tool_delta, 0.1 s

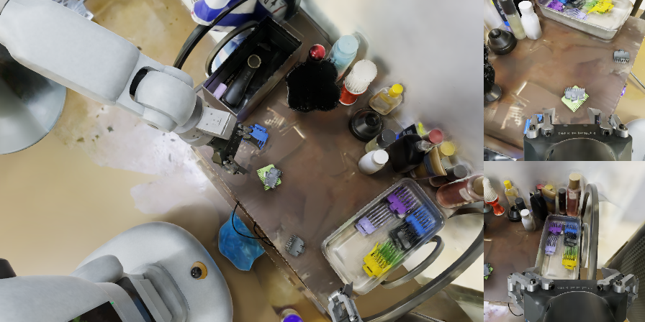R 219 724 -103, 41 82 40, 68 1 -73, 102. L 24 890 173, 51 84 -17, -37 3 -93, 55. Camera 962, 0 98 19, 100 0 0

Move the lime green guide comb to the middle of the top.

L503501504499499501499
